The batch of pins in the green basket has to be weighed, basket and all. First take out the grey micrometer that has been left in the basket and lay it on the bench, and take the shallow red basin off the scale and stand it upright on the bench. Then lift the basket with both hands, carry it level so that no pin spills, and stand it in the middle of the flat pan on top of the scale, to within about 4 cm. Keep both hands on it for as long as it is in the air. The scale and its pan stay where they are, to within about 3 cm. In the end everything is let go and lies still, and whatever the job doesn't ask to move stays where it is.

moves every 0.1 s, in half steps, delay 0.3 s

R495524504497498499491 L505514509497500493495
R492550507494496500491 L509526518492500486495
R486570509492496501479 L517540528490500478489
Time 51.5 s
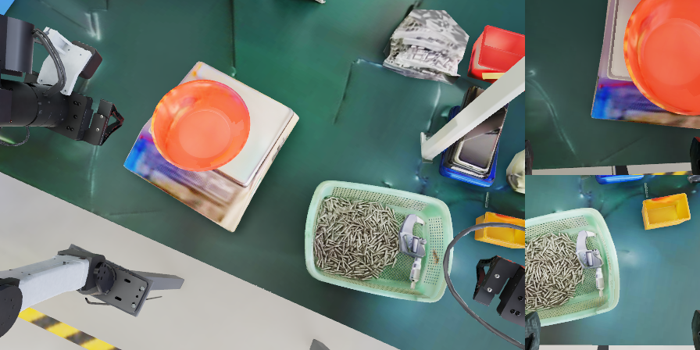C573 R592642254517589543592501461098 L430644322519590540592498460098

R483570511493494498483 L521546533488500475491
R480568510492494497492 L522548530487502471500
R482568509492496497482 L524548529486502469490
R482570509492496497483 L525546531488502468490
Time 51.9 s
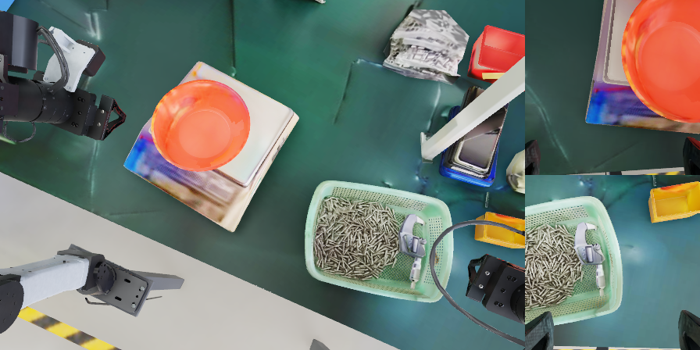C573 R592653256514591539593501463077 L431648325524590537592492461088

R484570508492496497492 L527546531488502468500
R489542504 L522530517491500476500
R489540506497498497483 L522528517491500476491
R489544511497498497483 L519526521493500475491
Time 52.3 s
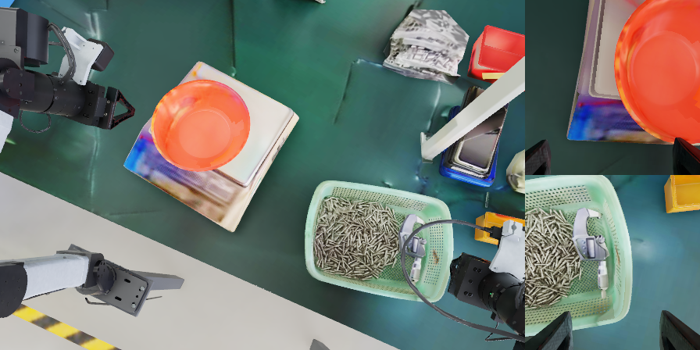C573 R589667258512593533594499467057 L433657331535588531590478462076

R486550509495498498492 L517532523491500476500
R490546508495498498500 L516530520490500478500
R494534507 L514520514493500481500
R493528505496500500490 L511514511495500482494
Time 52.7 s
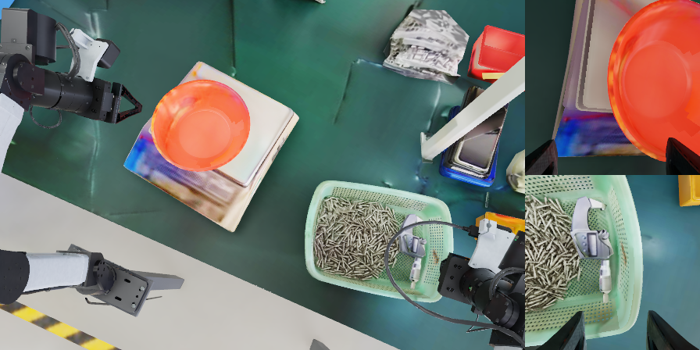C573 R587676259512594531595497469041 L436662335544585528587467464068

R494524507496500500490 L508512510496500484494
R495522508497500499495 L508512510495500487500
R494522507 L508512510496500489500
R496518506497500499500 L506512511498500488500
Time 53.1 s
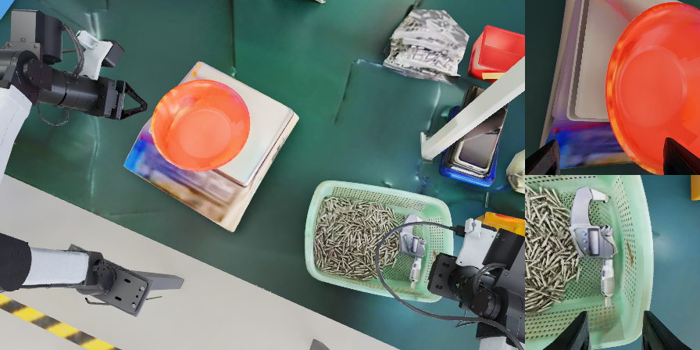C573 R586681259512595528595497470033 L437666337550583525585459465064

R496518506 L506512511498500488500
R497518508 L505512509496500489500
R496514506 L505510507496500491500
R495508504 L502506506497500493500
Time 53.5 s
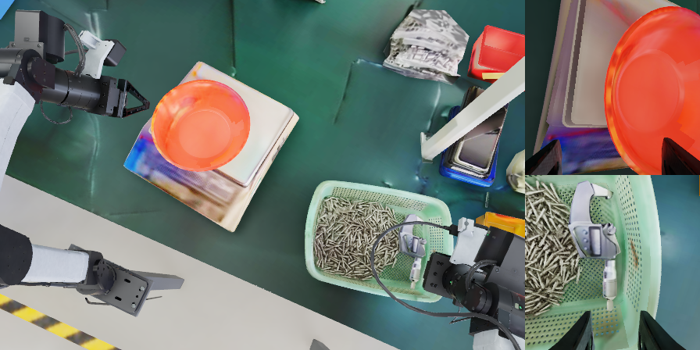C573 R585685260512596527596496471031 L438667338553582523583456466063

R498504505 L501502504500500494500
R498502505 L501502504
R498500505 L501502504
R498502505 L500502504
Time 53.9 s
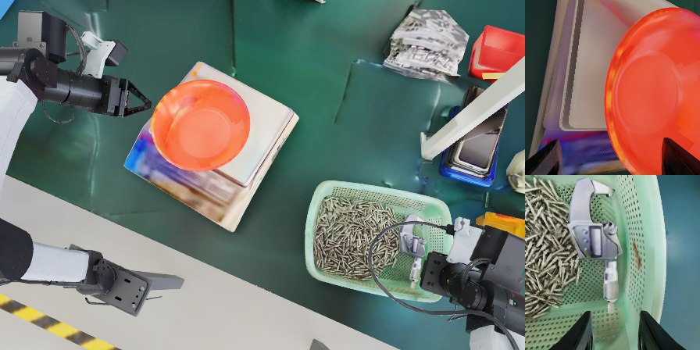C573 R585687260512596526596496471031 L439669339555581522582454467063

R499500503
R499502503
R498500501
hold
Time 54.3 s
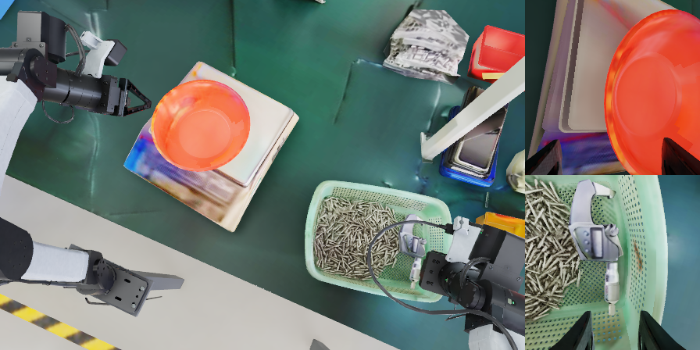C573 R585687261512596527596496471031 L439669339556580522581452467063

hold
hold
R500528500494500500500 L512518504
R503556501487500501500 L523534510
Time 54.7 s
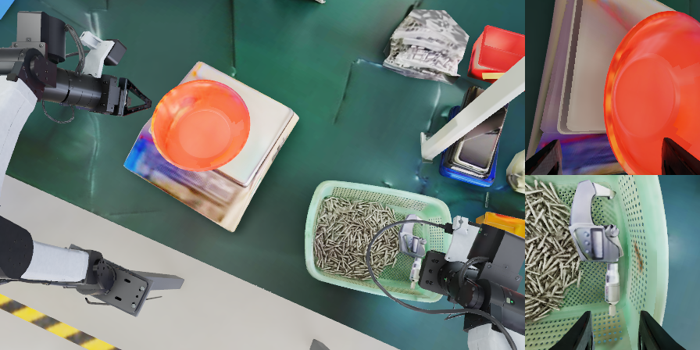C573 R585687261513596527595495470031 L439669339557579522581451467063

R501580497480502499500 L535548508
R503578497480502499500 L541550506
R503566497484502497500 L537546503494500502500
R506552498489504498500 L531538503494498502500
R503536497490502497500 L522528500495498504500
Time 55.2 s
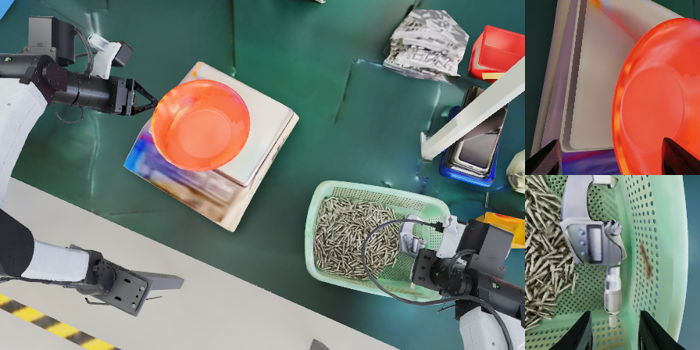C573 R585697261512597520596494471031 L441674342558578524580452465063

R503528497493502498500 L519522499495498504500
R504526499493502498500 L517520500
R502524499493502498500 L517518500
R502522499495502498500 L515518499
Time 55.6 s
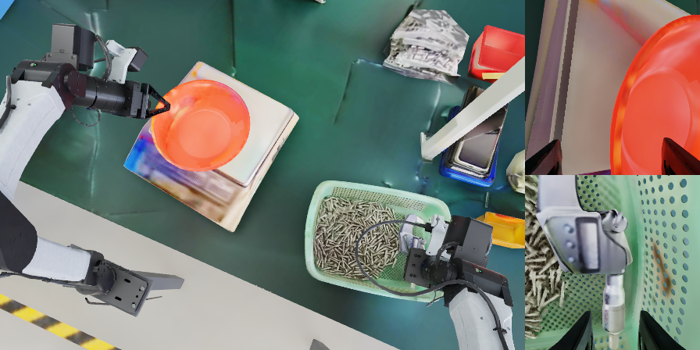C573 R585705261513598513595491471031 L446680343558578523580450466063

R502518499496502500500 L515516499
R501518497 L515516499
R502518499496500500500 L515516499
R502516499 L513516499
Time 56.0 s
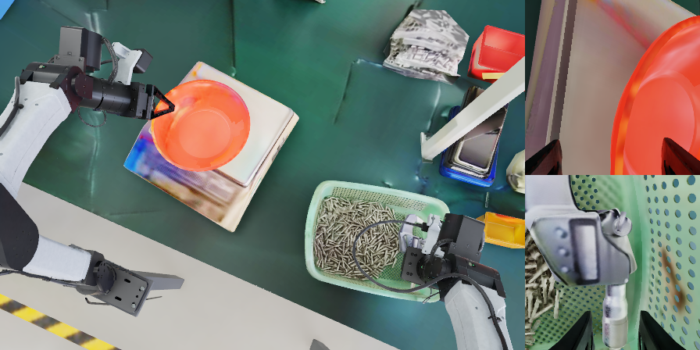C573 R585709261514598510595490470031 L447682344558578523580450467063

R502512499 L510512498
R501506497 L509508496
R501504497 L507504497
R501504497 L507504497
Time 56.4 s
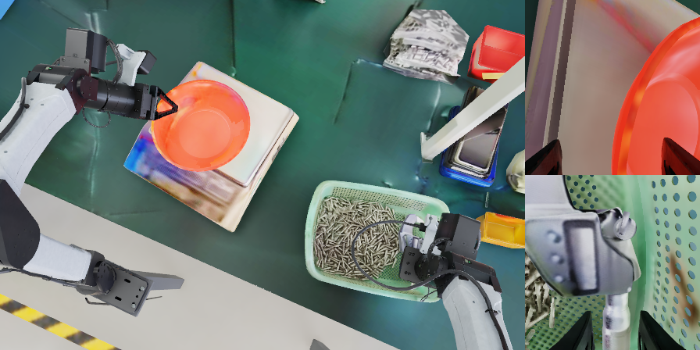C573 R585712261514599509595489470031 L448684344558578523580450467063

R501504497 L507504497
R501504497 L507504497
R501504497 L506502498
R501502497
hold
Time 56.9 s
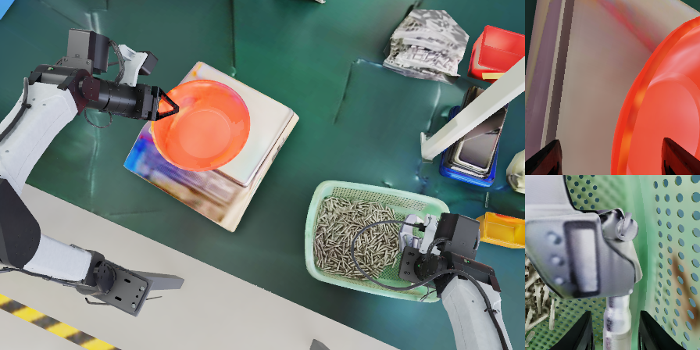C573 R585712261514599509595489470031 L449684344558579522580451467063

hold
hold
hold
hold
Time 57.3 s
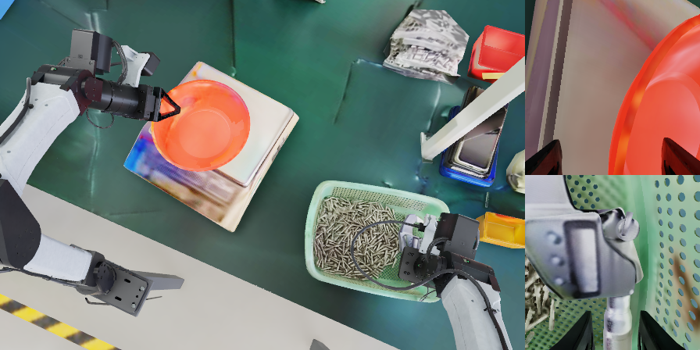C573 R585712261514599509595489470031 L449685344556579522581452467063

R501502497497500499470 L501498502500500500460
R501500497497500499470 L501498502500500500460
R500498500500500500483 L501498502500500500460
R501498502500500500483 L501498502500500500477
R500498500500500500483 L498498501500500500494
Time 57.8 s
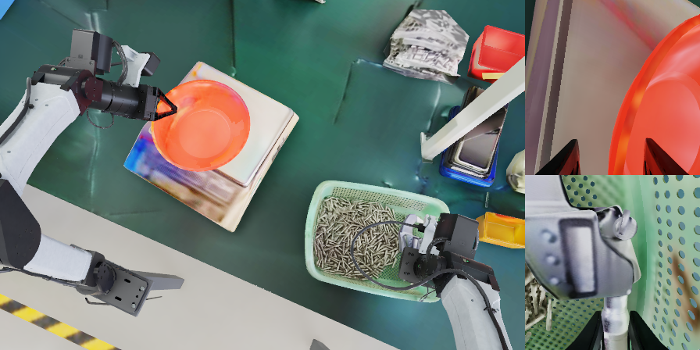C573 R585713261515599508595488470018 L449685344556580522581452467032

L501498502500500500494
L501498502500500500494
R501478502 L501492502
R501460502 L501484502
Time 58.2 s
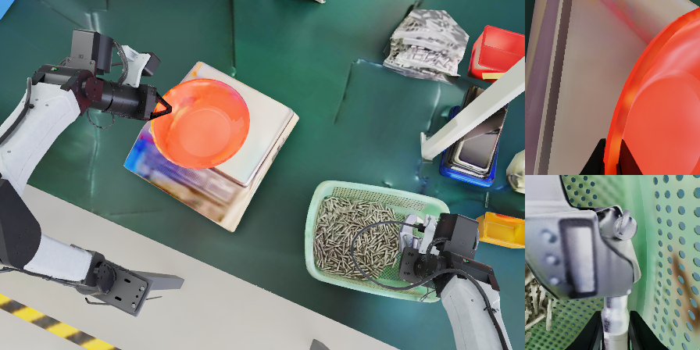C573 R585713261515599508595488470018 L449685344556580522581452468007

R502436506 L501474502
R506416515507500497490 L500466506
R507402525513500495490 L504462509506500498494
R510398531519500493490 L504462509507500497494
R510402537521500492490 L504466505506502498494
